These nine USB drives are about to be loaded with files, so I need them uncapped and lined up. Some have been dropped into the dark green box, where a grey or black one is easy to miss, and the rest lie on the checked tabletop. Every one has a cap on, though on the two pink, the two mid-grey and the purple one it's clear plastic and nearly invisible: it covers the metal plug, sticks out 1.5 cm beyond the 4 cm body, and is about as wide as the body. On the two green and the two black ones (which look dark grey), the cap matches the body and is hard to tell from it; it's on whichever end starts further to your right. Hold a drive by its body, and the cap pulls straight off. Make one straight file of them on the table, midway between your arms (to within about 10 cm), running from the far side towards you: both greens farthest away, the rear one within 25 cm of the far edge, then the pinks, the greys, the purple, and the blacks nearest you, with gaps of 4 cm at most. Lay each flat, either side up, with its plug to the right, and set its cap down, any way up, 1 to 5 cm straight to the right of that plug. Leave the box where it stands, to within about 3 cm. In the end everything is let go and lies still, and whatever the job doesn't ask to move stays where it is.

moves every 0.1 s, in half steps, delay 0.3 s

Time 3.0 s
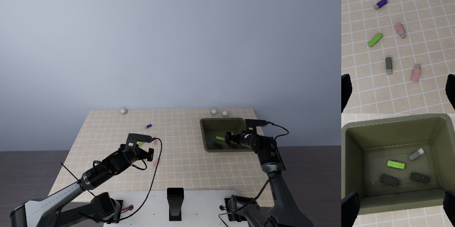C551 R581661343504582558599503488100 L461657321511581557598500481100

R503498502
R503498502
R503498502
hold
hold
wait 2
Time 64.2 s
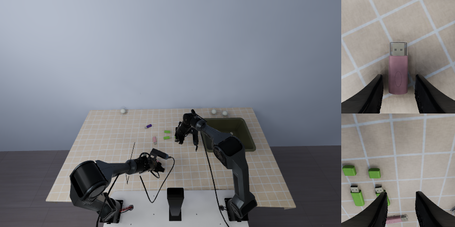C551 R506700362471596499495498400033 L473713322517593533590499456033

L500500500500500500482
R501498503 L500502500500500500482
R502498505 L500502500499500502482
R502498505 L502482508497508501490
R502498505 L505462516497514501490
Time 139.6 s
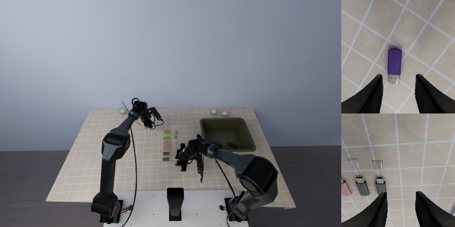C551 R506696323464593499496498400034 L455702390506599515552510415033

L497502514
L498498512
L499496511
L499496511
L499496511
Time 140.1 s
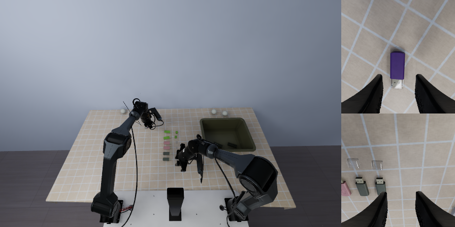C551 R506697323464593499496498400034 L455703391505599515550511414033

L499496511
L499496511
L500496509
L498498508
L497498505
L499498506
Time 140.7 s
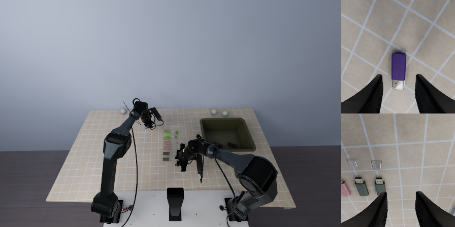C551 R505697323464593499495497400034 L455703391505599516550511414033

L497498505
L497498505
L497498505
L497498505
L497498505
L497498505
L497498505
L497498505
L497498505
L498498503
L498498503
L498498503
L498498503
L498498503
L502512508499502502500
L507526511496502502500
L508524509494502503500
L507526504494502503500
L506522501
L506520501496502502500
L508520502
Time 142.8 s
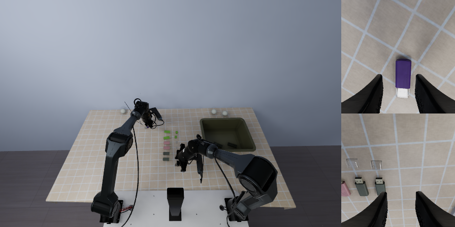C551 R505697323464593499495497400034 L455707394504599514550510414033

L509514500
L509514500
L509514500
L508516502
L506510501
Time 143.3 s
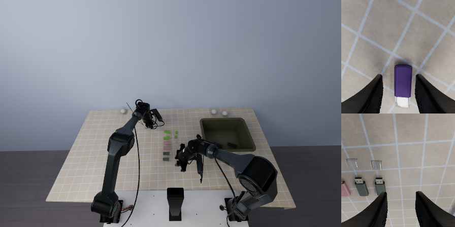C551 R505697323464593499495497400034 L455711394503599512549509413033

L507506499
L506506501
L506506501
L506506501
L506504501
L506504501
L506506501
L506506501
L506506501
L506506501
L506504501
L506506501
L506504501
L506504501
L506504501
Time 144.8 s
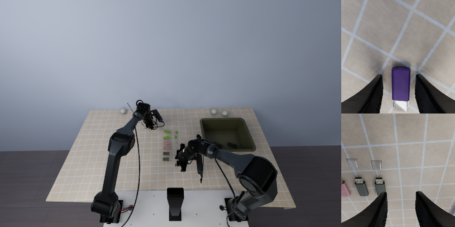C551 R505697323464593499495497400034 L456712394503599511549508413033

L506506501
R499500502500500500508 L506504501498500499466
R499500502500500500508 L506504501498500499466
L504504500498500499480
L502504497498500499482
L502504497498500499482
L503504495498500499482
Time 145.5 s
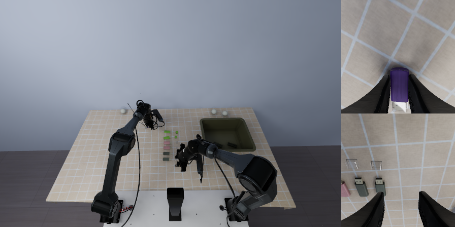C551 R505697323464593499495497400041 L456712395503599512549509413018

L508488477497496498490
L513472461498492496490
L520466449495476493490
L525462452497462489490
L526464458498452487490
L525470459498448487490
L524474458496448486490
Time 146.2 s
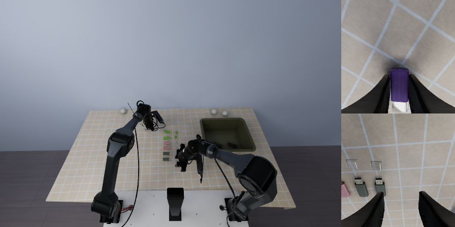C551 R505697323464593499495497400041 L458710387503600508556505418018

L524476458496448486490
L524478458496448486490
L525478459496448486490
L526478458495448488490
L526478458495448488490
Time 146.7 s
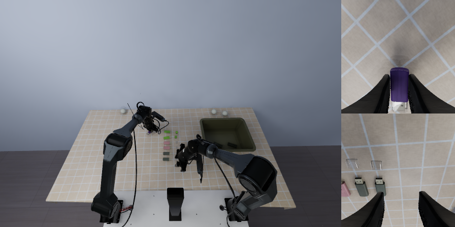C551 R505697323464593499495497400041 L461707378506600506581499442018

L526480458495448488490
L525480459495448488490
L525482459494448487490
L525482457493448489490
L525482457493448489490
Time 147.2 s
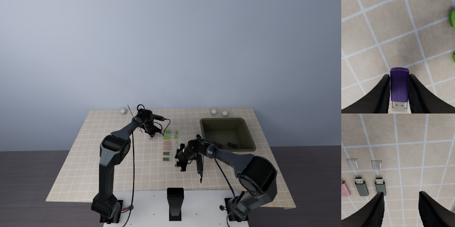C551 R505697323464593499495497400041 L466705368509600505596493473018

L525484457492448491490
L526484458492448491490
L526486458492448491490
L526486458492448491490
L525486457492448491490
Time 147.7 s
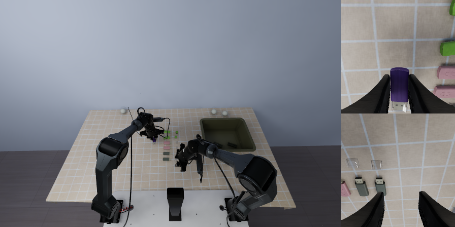C551 R505697323464593499495497400041 L470703359511599502599488508018

L525486457491448492490
L525486457491448492490
L525488457491448492490
L525488457491448492490
L526488458490448494490
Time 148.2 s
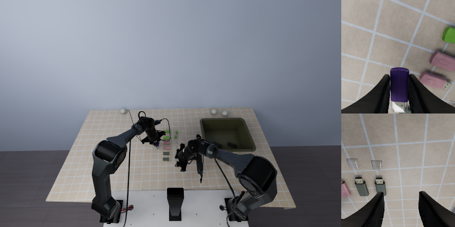C551 R505697323464593499495497400041 L475702350514599500590488541018

L526490458488448493490
L526490458487448495490
L526492455487448495490
L526492455487448495490
L526492455487448495490
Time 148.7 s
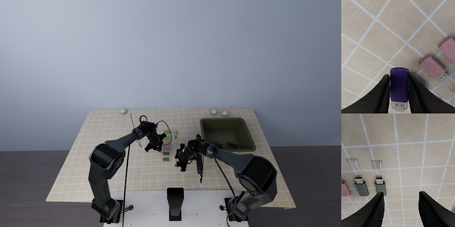C551 R505697323464593499495497400041 L480701341516599497571491570018

L526494458487448495490
L527494456487448495490
L527496456486448497490
L527496456484448496490
L531500453483450497490
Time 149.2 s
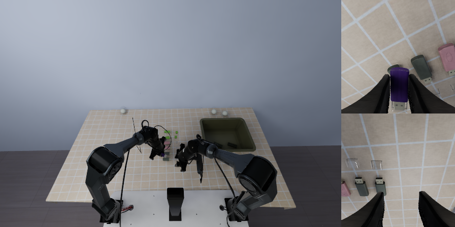C551 R505697323464593499495497400041 L485701333518598494543498590018

L533502454486454497490
L527500465490466497490
R496512500 L525502473495478497490
R491522500 L523504481497488498490
R488526500 L522506482499492497490
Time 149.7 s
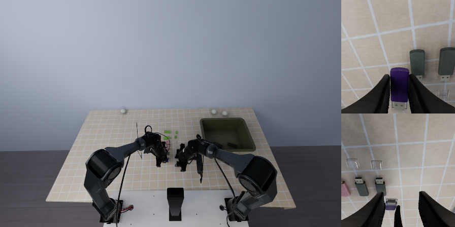C551 R505697323464593499495497400041 L491703325520598491513507599018

R491526500 L519506483497494498490
R494520499 L512506486497494498490
R497518498 L508504491
R498520496 L503504495
R498522496 L501504494
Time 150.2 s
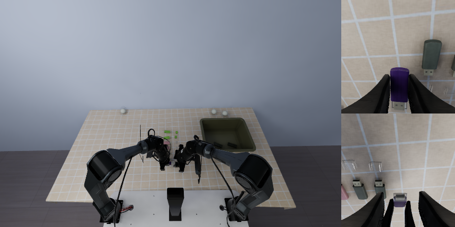C551 R503700324464593499494497400041 L495704323522597491509507599018

R498522496 L501504494
R500518496 L501504494
R503514495 L501502494
R506510494 L501502494
R506508494 L500502496
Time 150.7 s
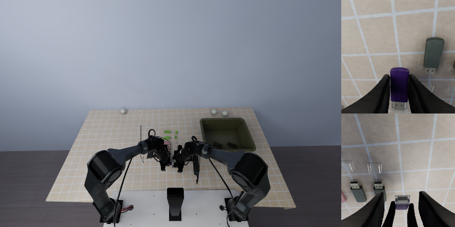C551 R501703324463593500494497400041 L495704323522597492509507599018

R506508494 L500502496
R507508495 L500502496
R507508495 L500502496
R507508495 L500502496
R506508494 L500502496
R506506494
R505506496
R505504496
R505504496
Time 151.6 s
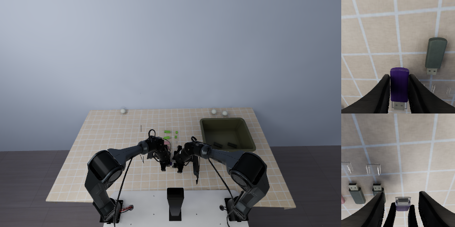C551 R502704323464593499495497400041 L495704322522597491507508599018

R504504498
R504504498
R504504498
R504504498
R504504498
R504502498
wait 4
R500500500500500500460
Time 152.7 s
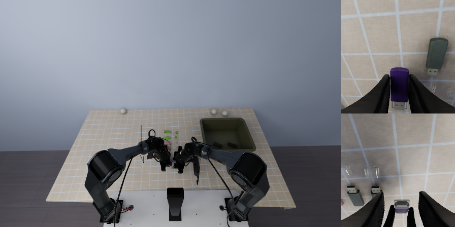C551 R502704323464593499495497400041 L495704322522597491507508599018

R500500500500500500460
R500500500500500500473
R500500500500500500484
R498500499500500500484
R500500500500500500484
R504498500 L496502500
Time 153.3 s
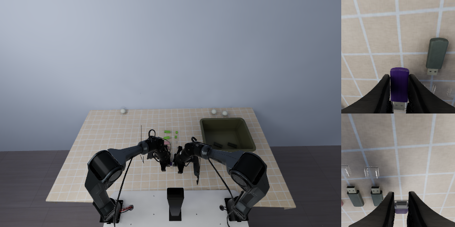C551 R502704323464593499495497400017 L495704322522597491507508599018

R511496501 L491502500
R519492499 L484504500
R526488499 L477506501
R531486502 L471506502
R530482503 L472502505
R531484502 L477498508
R531486499 L479496509
R524488498 L483494509
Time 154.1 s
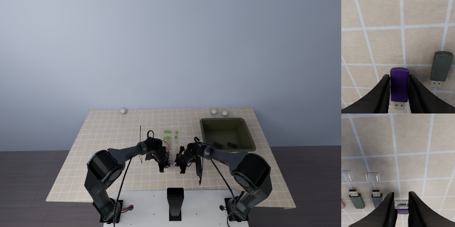C551 R506703323464593500495498400017 L492707320521597489507510599018

R520488497 L486494508
R502508497498500499490 L498498508505500503490
R489524496498500496490 L507502508505500507490
R485524498 L508502509505500507490
R487528499 L508504509505502507490
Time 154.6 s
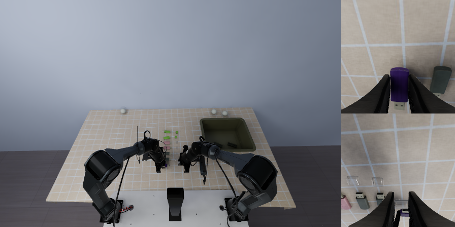C551 R510702323464593500495498400017 L488707321521597489507510599018

R488526505 L507504508504502505490
R490524506501504498490 L507502508
R493522505 L506502510503502502490
R494520503 L506500510
R495518502 L506502510
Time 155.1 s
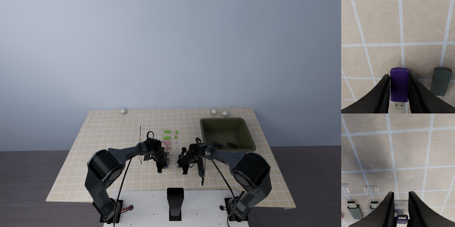C551 R508708323466594499495497400017 L489709321516598490506509599018

R495518502 L506504510
R497518501 L504504509
R498516499 L506502510503502502490
R500510500 L504500509
R500506500 L504498509
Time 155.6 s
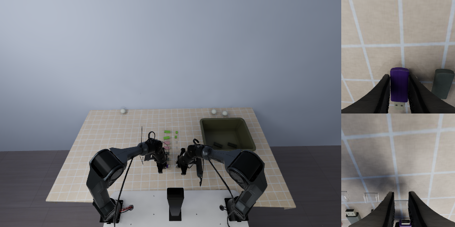C551 R507712323467594499494497400017 L490710321515598489506510599018

L504498509
L504496509
L504496509
L502496508
L504496509
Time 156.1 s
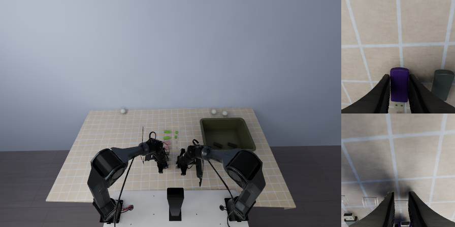C551 R507713323467594499494497400017 L490711321515598490506509599018

L504496509
L502496508
L502496508
L502496508
L502496508
L502496508
L502496508
L503496506
L501498503
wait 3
R500500500500500500518 L500500500500498500516
R500500500500500500518 L500500500500498500516
R500500500500500500514 L500500500500500500513
hold
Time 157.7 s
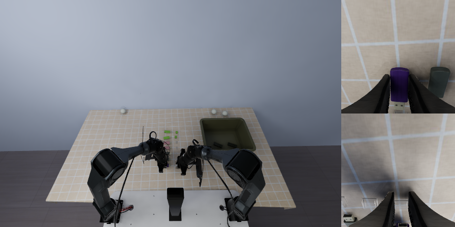C551 R507713323467594499494497400020 L490710322515599491507508599020

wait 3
R510474503 L498490499501500498500
R520450505 L498482499502500497500
R536432514498504496500 L498478499503500495500
R550426521495506493500 L498476499503498495500
R558424528494508490500 L497478498
